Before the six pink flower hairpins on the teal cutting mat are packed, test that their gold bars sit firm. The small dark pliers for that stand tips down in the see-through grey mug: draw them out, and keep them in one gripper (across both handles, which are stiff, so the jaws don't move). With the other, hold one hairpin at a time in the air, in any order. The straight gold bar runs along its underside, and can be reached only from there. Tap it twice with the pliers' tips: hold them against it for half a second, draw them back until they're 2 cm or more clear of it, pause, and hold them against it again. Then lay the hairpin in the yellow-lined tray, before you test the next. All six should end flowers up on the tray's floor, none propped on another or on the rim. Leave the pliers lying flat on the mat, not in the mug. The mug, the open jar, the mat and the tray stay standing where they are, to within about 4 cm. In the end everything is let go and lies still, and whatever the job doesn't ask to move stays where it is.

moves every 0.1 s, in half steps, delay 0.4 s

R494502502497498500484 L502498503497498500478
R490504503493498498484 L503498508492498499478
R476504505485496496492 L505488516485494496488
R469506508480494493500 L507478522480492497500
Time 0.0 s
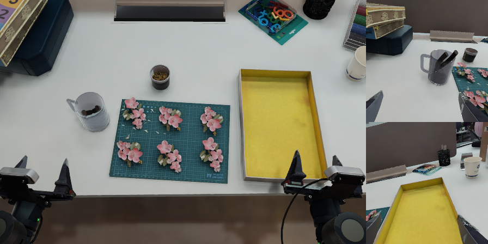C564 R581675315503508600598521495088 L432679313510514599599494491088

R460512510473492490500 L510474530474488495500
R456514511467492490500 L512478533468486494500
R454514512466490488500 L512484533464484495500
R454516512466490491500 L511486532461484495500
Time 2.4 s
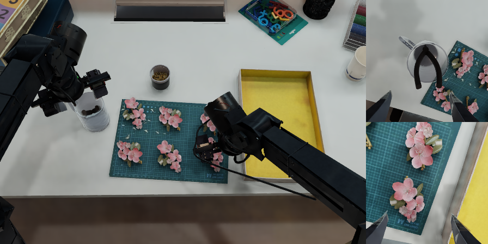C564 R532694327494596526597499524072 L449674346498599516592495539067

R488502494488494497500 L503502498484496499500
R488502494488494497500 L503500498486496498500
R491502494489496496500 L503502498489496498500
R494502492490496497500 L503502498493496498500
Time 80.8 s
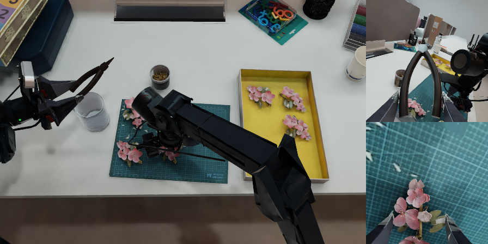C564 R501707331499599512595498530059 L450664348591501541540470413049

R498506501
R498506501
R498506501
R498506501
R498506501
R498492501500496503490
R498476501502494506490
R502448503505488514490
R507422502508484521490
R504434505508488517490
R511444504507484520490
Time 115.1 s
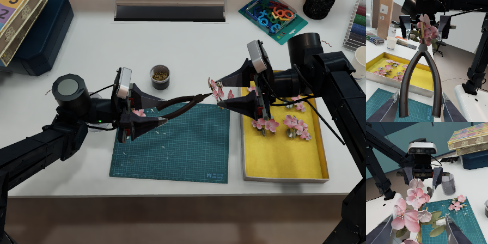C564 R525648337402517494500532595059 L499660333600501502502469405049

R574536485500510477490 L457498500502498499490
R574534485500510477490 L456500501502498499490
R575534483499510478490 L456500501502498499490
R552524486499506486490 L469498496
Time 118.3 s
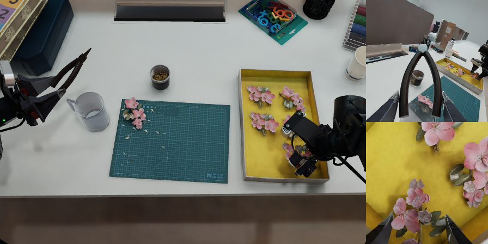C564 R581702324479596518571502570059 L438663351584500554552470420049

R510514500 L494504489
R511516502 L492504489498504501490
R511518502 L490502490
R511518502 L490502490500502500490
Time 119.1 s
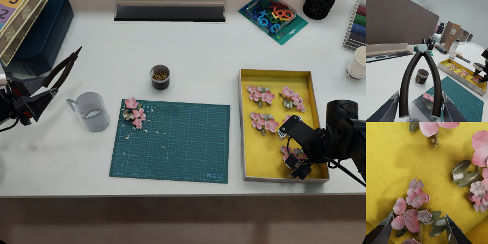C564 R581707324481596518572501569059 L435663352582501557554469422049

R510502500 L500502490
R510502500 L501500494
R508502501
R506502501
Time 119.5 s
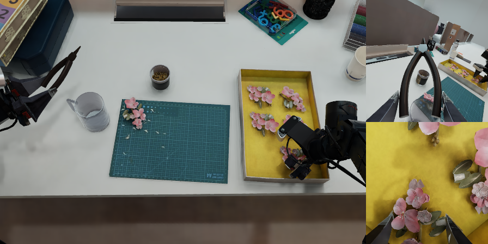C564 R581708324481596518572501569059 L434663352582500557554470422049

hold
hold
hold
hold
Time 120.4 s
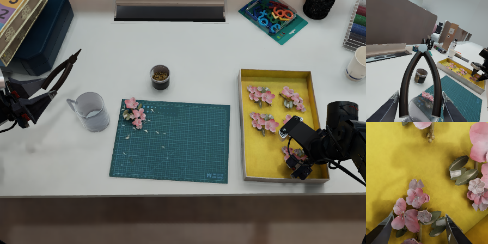C564 R583708324483597519573500568062 L434663351583500556553470421049

R499474498
R494448502
R487430502503502500500
R462430506502504503500
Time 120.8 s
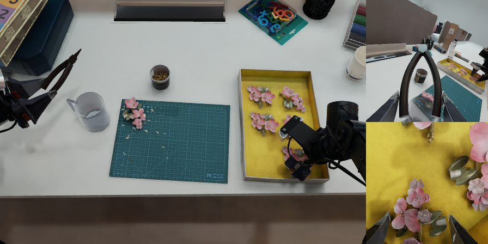C564 R583708324482597519573500568068 L434663351583500556553470421049

R440442510502506503500
R428466514502508503500
R429482519502512503500
R430488523502512503500
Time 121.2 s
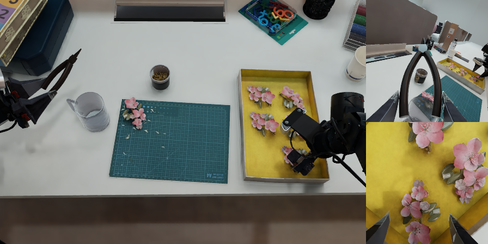C564 R580697326483596521573498568068 L434663351583500556553470421049

R456492518504510502500
R456494518504508502500
R443494521504510502500
R426492525505510504500
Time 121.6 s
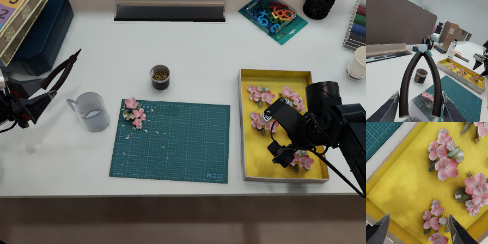C564 R566692329482596523576499565068 L434663351583500556553470421049

R452492519507508502500
R453492521507508502500
R441492525507510502500
R425492527506510505500
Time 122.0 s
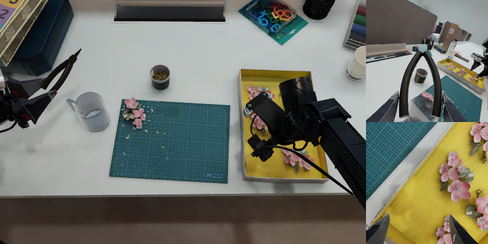C564 R557692331482595525578499562068 L434663351583500556553470421049

R452492519505508504500
R454492519504508502500
R442492523506510501500
R425494524507510502500
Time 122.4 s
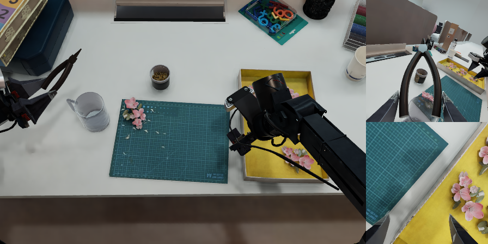C564 R544691335482594529581498558068 L434663351583500556553470421049

R452494519505508504500
R453496521505508504500
R441498525507510502500
R422500523508508504500
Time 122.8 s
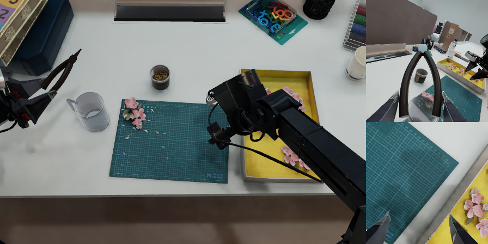C564 R533691339483593531584497554068 L434663351583500556553470421049

R449496519505506504500
R453498521505508504500
R441500525507510502500
R427504523508510504500
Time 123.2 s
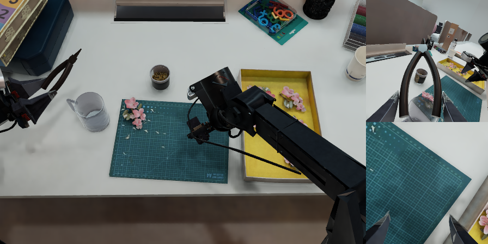C564 R524691342483592534586497551068 L434663351583500556553470421049

R450500517505508504500
R453498521507508502500
R441500525507508502500
R426504521507508502500
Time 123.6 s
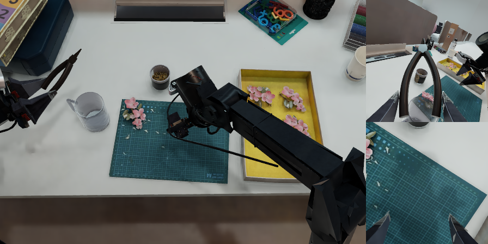C564 R510693345483591537588498547068 L434663351583500556553470421049

R451502515504508502500
R454500515504508502500
R444500522507510502500
R433504521507508502500
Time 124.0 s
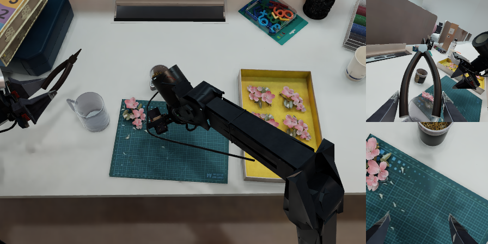C564 R501694349483590540590498544068 L434663351583500556553470421049

R452502513504506502500
R464498512504506502500
R466496515506508501500
R464498512506506501500
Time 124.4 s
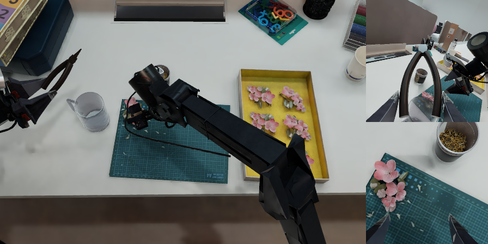C564 R490695352483588543592498540068 L434663351583500556553470421049

R470500507
R478498507
R483496508503504500500
R492496503
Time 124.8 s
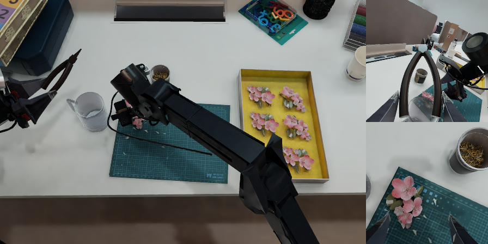C564 R482696355483587546593499537068 L434663351583500556553470421049

R492494503
R486494505
R484496505504502499500
R485498504
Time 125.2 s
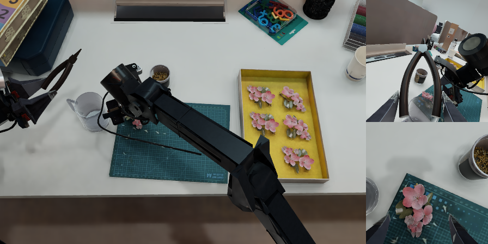C564 R477697356484587546594499535068 L434663351583500556553470421049

R490496503
R497494502
R500492503
R500492503
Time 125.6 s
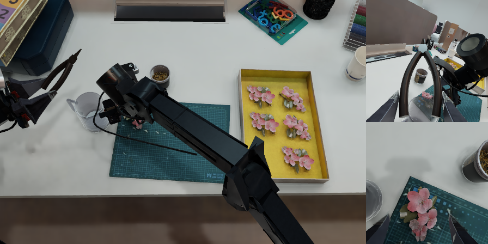C564 R475697357484587547594499534068 L434663351583500556553470421049

R500494503
R498496501
R497496500
R498496501
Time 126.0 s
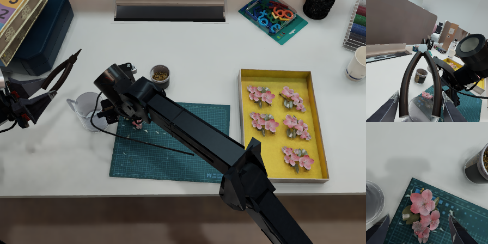C564 R474697357484587547594499534068 L434663351583500556553470421049

hold
hold
hold
R500508500
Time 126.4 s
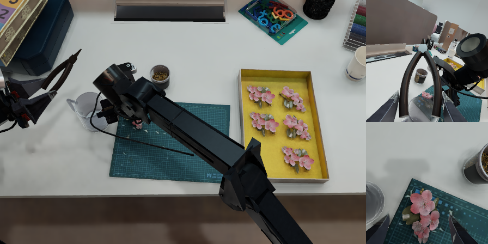C564 R474697357484586548594498534068 L434663351583500556553470421049

R502518499
R503528498
R501522502
R498514504
R498508504
R500506503
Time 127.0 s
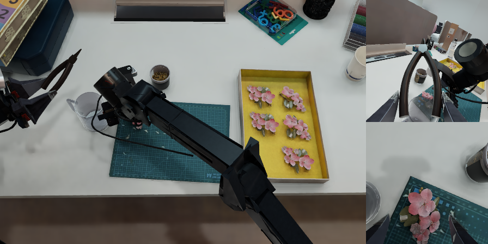C564 R475702356486587547594497534068 L434663351583500556553470421049

R500504503502498503500
R500504503
R500504503
R500502503
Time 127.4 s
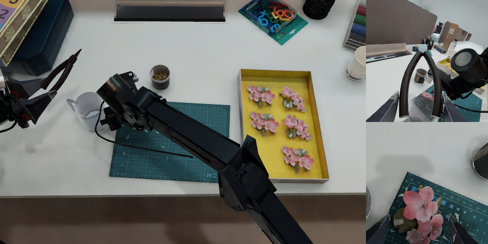C564 R475706356485587547594497534068 L434663351583500556553470421049

R500502503
R498496501501498502478
R498494501501498502478
R500494500501498502487
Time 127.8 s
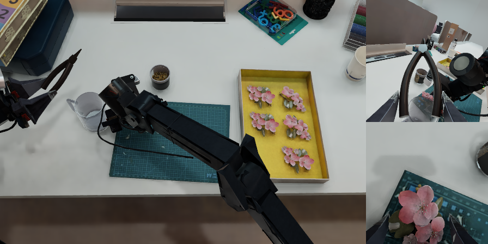C564 R475709356485587548594498534068 L434663351583500556553470421049

R500494500501498502487
R500494500500498500487
R500494500
R500494500
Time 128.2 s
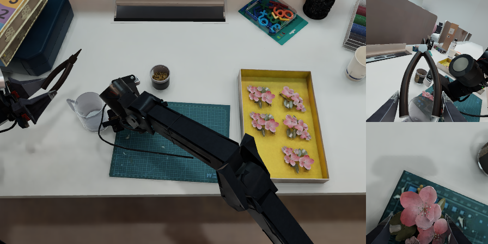C564 R475709357485586548594498534059 L434663351583500556553470421049

hold
hold
hold
hold
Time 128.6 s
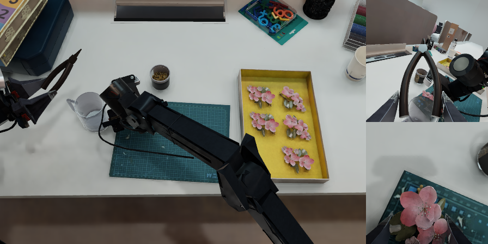C564 R475709357484586548594498534059 L434663351583500556553470421049

hold
R498482501501498504490
R498468501502494506490
R508446497504488512490
R515436494505484516490
R510446497506486515490
R522454493508484517490
R538464481507480520490
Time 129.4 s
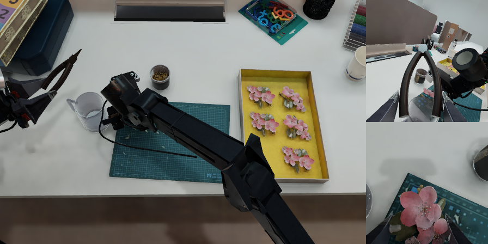C564 R475704356481586548593500537059 L434663351583500556553470421049

R539460485507482520490
R537454490510482523490 L518500497500506500490
R540458480508478524490 L535500494500510500490
R540462483508478521490 L542500493500512500490
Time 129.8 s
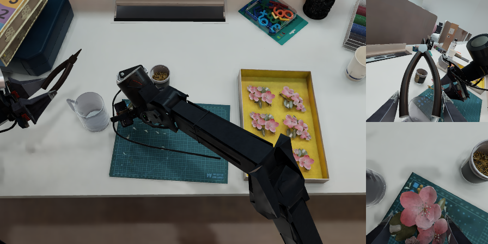C564 R481694354468582547589508546059 L434663351583500556553470421049

R536460485508480521490 L556500491498516501490
R537462482508478521490 L568500487498520501490
R540464480508478521490 L576500485500522500490
R523476488506484515490 L550500493500514500490
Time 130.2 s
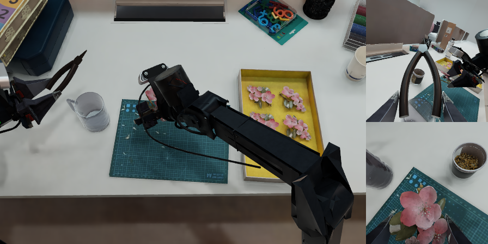C564 R492685350450573546580519557059 L439663350586500552549470418049

R524474485505484514490 L549498488500514500490
R534470479505480516490 L558500484500518500490
R543462477506478521490 L573500477503522500490
R524476485506484515490 L546500485503514500490
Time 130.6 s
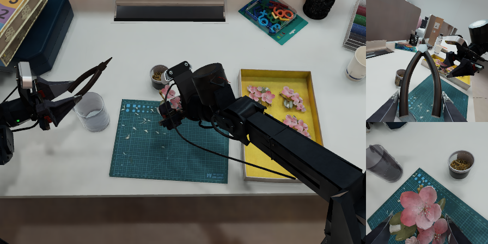C564 R500678348437565544571525565059 L452663347592500540538470413049

R524476482505482516490 L542500486500512500490
R538468477506478521490 L548500481500514500490
R546462478506478521490 L554500479500516500490
R541460474508476521490 L547500479501516502490
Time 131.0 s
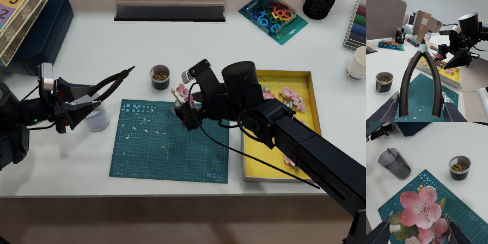C564 R507672345429558540563529572059 L462663344595500530529469409049

R546462471507472522490 L546500478501514502490
R538468474506476521490 L538500481500512500490
R525468476505474524490 L536498481502512499490
R516466478506468528490 L539500478502512499490
